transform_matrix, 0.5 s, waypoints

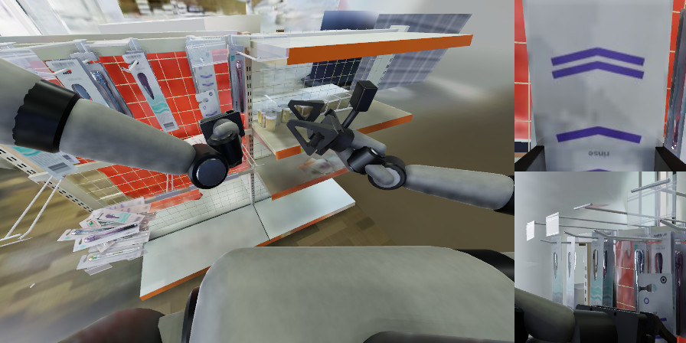R 376 -16 1072, 15 90 41, 99 -16 0, 89. L 479 184 997, 85 47 -23, -50 86 -8, 46. Base. Camera 64 61 1221, 69 0 -72, -1 -100 0
right matrix: -0.067 0.987 0.147 0.376 -0.405 -0.162 0.900 -0.016 0.912 0.000 0.411 1.072; gripper: 0.089
left matrix: -0.162 -0.498 0.852 0.479 -0.182 0.863 0.470 0.184 -0.970 -0.079 -0.231 0.997; gripper: 0.046
base: 0.000 0.000 0.000

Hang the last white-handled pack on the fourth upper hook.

right matrix: -0.067 0.987 0.149 0.376 -0.405 -0.163 0.899 -0.017 0.912 0.000 0.411 1.072
left matrix: -0.108 -0.443 0.890 0.482 -0.050 0.897 0.440 0.173 -0.993 0.003 -0.119 1.059; gripper: 0.042
